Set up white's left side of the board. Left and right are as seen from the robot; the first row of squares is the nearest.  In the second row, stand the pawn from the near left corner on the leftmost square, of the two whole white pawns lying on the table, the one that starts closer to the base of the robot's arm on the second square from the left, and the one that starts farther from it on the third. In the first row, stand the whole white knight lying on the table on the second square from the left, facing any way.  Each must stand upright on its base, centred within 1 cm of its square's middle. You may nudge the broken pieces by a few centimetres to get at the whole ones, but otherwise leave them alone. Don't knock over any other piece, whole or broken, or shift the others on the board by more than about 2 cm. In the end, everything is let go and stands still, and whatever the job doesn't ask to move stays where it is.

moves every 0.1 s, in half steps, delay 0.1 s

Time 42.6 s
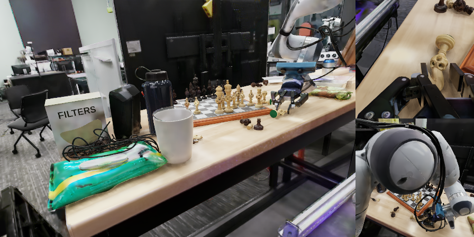C519 R593563432445550433423500563036e613447391

hold
R500492500
R500482500502502499500
R499472498505508494500
R496466495507512490500
R492468489511522482500
R487472485515528477500
R483482480517534475500
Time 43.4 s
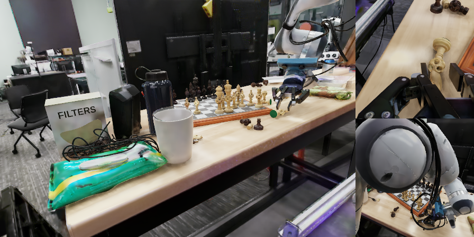C519 R594560433444556439426500568036e613443385

R480488475518536474500
R480500475515532479500
R482508476511528482500
R487514482508522487500
R491518487503516490500
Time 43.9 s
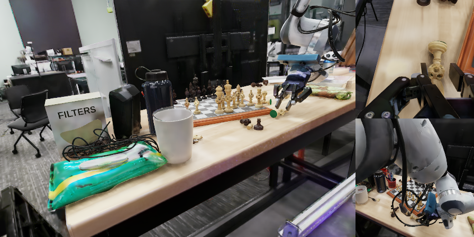C519 R591559431442569457440499580036e614435370

R492518493501510494500
R493518498499506496500
R496514501
R495510504
R495506504
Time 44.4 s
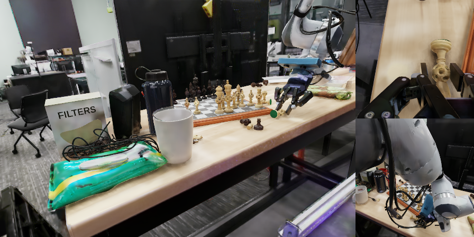C519 R591563429441571461444499583036e614434367

R495504504
R495504504
R495504504
R496504505
R498504504
R501504504
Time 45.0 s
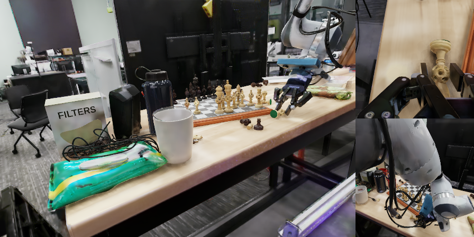C519 R590563429441571461444499583036e614434367

R501502504
R502502503
R501502504
R501502504
R501500504
hold
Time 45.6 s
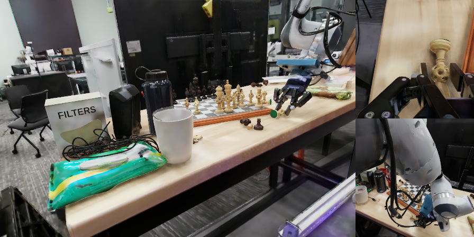C519 R590563429442571461445500583036e614434367

hold
hold
hold
hold
R499498498498500501464
R499498498498500501464
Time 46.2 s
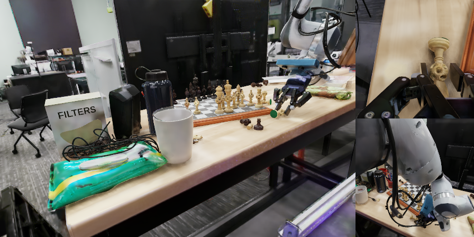C519 R590563430442571461445500583035e614434368

R499498498498500501467
R499498498498500501476
R499498498498500501476
R499498498500500500476
R500490500
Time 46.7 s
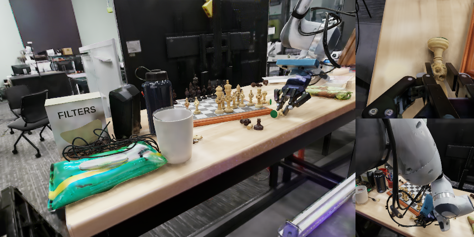C519 R590563430442571461445500583025e614434368

R500482500
R502462499
R500444497
R502434496
R505430494
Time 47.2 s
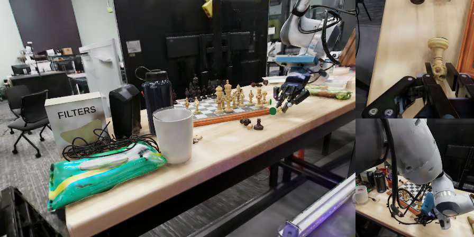C519 R589560430441570460445501584025e614434367

R510446490
R513466488
R514482485
R514492485
R514496485
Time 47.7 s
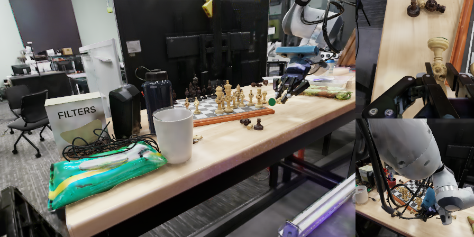C519 R589552431440570462446499584025e614432362

R514496485
R511496487
R506494488
R503496490
R501498494
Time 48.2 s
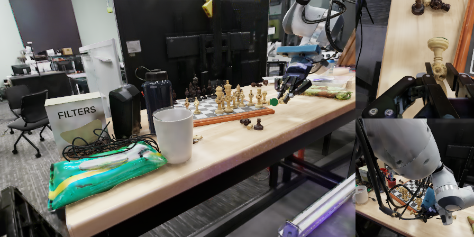C519 R590552430442571461445500583025e615432361

hold
hold
R501504502
R502504503
R501504504
R501504504
R501504504
R500504503
R500504503
R500504503
R500504503
R500504503
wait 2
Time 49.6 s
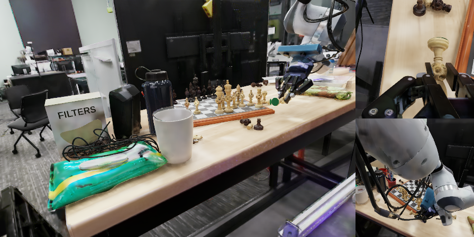C519 R590552429442571461445500583025e615431358

hold
R496488501
R494474499503498500490
R478444494513496498490
R463414490524494495490
R433388479540492491490
R412376468554492486490
R385388458564494479490
R368406450571494475490
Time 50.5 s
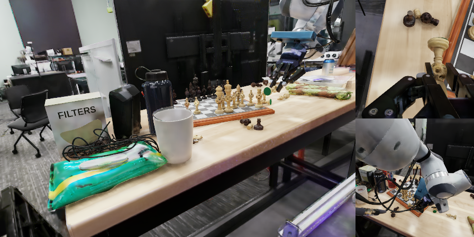C519 R583541431445578469441490580025e615430346

R359440452573496471490
R357470456572498470490
R363492464572498470490
R368506475570496471490
R379506484572486467490
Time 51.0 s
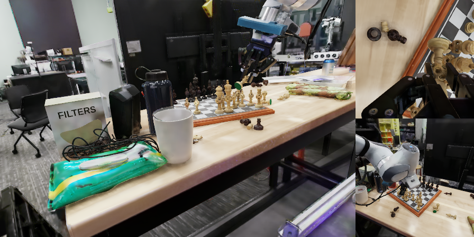C519 R553530426464593510432467566025e615435313

R388504492573478461490
R398504503574462456490
R405504515574452451490
R419512532568442448490
R426518541564438446490
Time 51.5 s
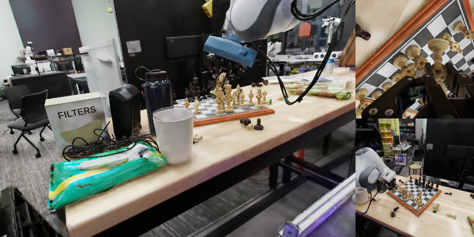C519 R530531425481585549412463530025e605439305

R433530547559438445490
R435534547553440444490
R446546544544448448490
R456552542539458455490
R473550534530472466490
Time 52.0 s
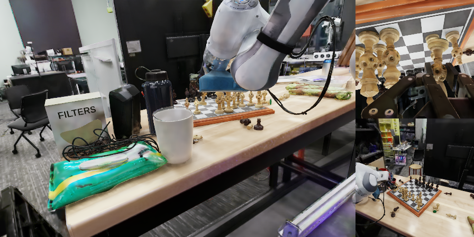C519 R518540430484570570401491486025e584444304

R486548528522482476490
R491532521515490484490
R493518517512494489490
R492506516509496496490
R491502514508498497490
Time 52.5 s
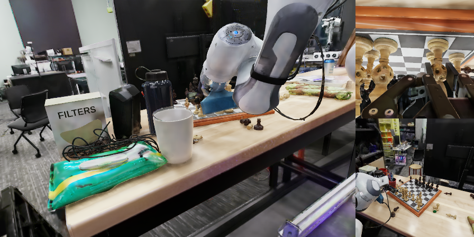C519 R517550432485566573403504477025e570452304

R491496514507498500490
R494496512506500498490
R494496509
R494496509
R496496508
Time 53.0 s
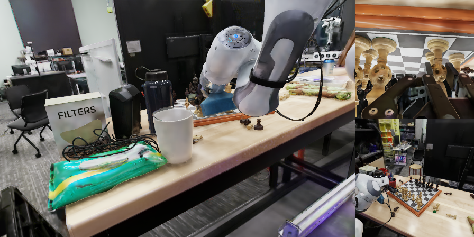C519 R516551433484565574403505475025e568453304

R496496508
R496496508
R496496505
R498496504
R500496503
R500496503
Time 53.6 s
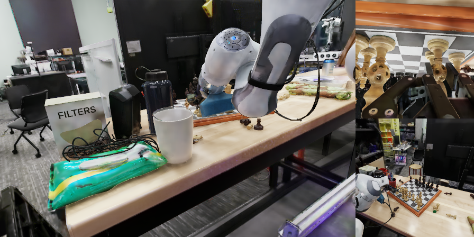C519 R515551434485564575403506476025e566455304

R500496503
hold
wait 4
R502498499500500500532
R502498499500500500532
R502498499500500500532
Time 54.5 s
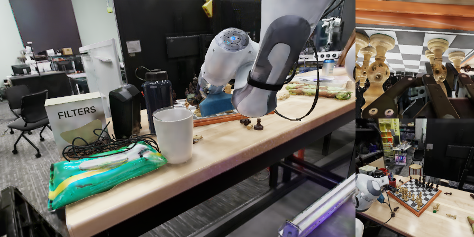C519 R515551434485564576403506476029e566455304

R502498499500500500523
R501494494500500500514
R501488492500500500506
R502478486
R502472479
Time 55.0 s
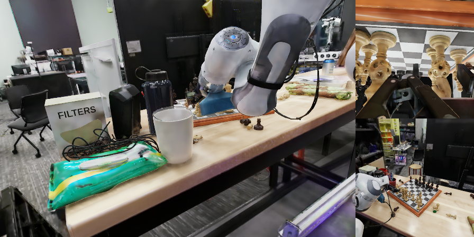C519 R516550435485563576403506476057e567455303

R506458471
R511450465497500500500
R526438461493504498500
R535430460492506496500
R554422466486514495500
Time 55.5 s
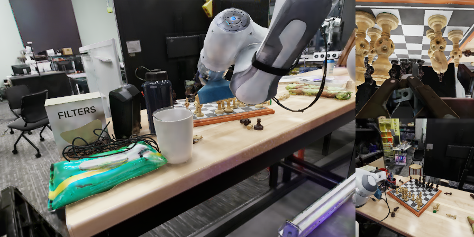C519 R516538432487562577402505480057e577452298

R569418472485520496500
R594420496483532497489
R611420516487540499489
R622440549491546504491
R627460573495548506500
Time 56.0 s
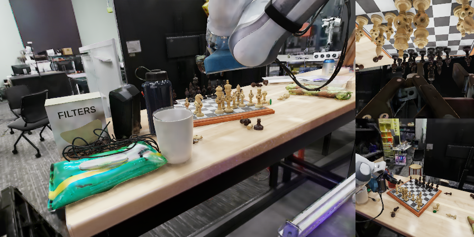C519 R532521432503567574400504501045e592449292

R631490595495548511500
R632510610498550514500
R632530614497552520500
R622546614496554522500
R614562605494556526500
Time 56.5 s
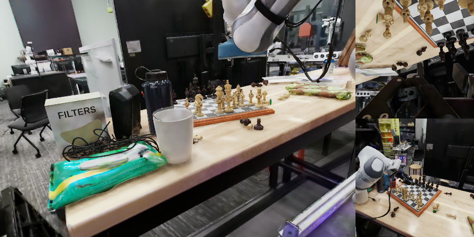C519 R559516450524567570406498533045e582449297

R609572602493556527500
R605578594490558527500
R604582588488558528500
R600584580486558525500
R597584573482556523500
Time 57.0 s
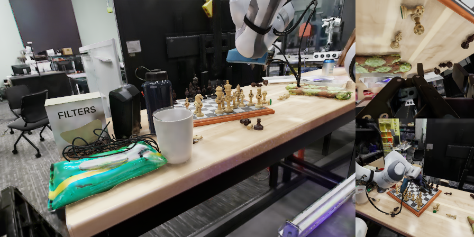C519 R585526467541571557426489566045e568447319

R589580564481552519500
R582574559479548515500
R576572554479540513500
R569568551480536510500
R556568543481528509500
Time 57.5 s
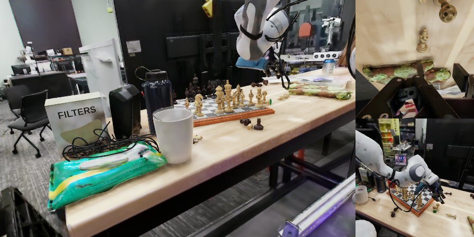C519 R604536477552577536450493587045e564445343

R546566536485522506500
R524558527489514505500
R507550517493508508500
R491534509495502506500
R484522505498500507500
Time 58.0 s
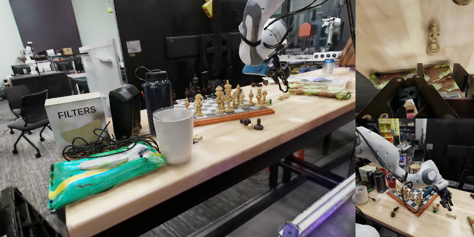C519 R617547483556580522464500593045e565448361

R480514503498500507500
R480512503498500507500
R482512503498500507500
R484514502498500507500
R486512501499500506500
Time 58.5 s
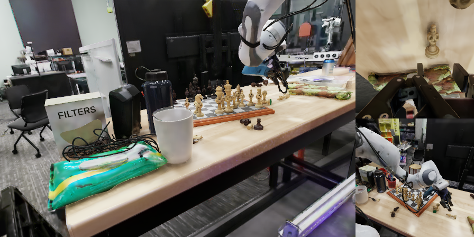C519 R616548484556580521464501593045e565448362

R489510498499500506500
R492506499
R494502499
hold
hold
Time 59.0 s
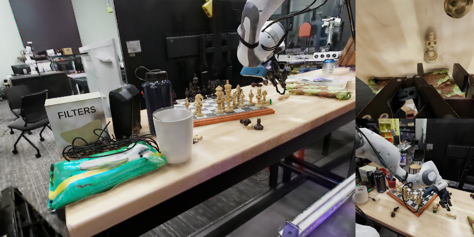C519 R615549484555581521464500593045e565449363

hold
hold
hold
hold
hold
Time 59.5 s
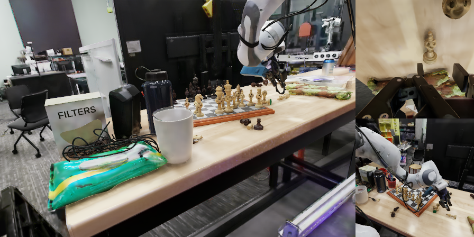C519 R614549484554582521464500593045e566448363

R506510498
R510522497
R516540498
R520556500
R521562505
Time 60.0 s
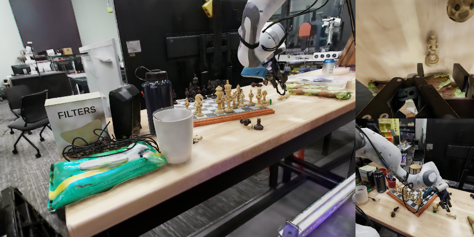C519 R615552483553582520464501593045e566448364

R523564508
R524552510504496495500
R521544509504496495500
R519532509504496495500
R516524508504498495500
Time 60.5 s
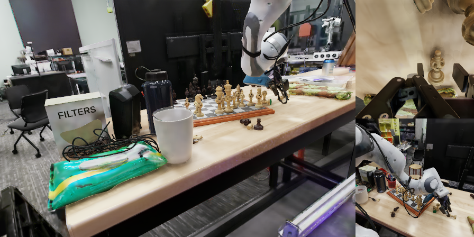C519 R618561484552583519464501593045e566451369

R512516506505498494500
R510510507505498494500
R509508506505498494500
R509508506504498495500
R509506506504498495500
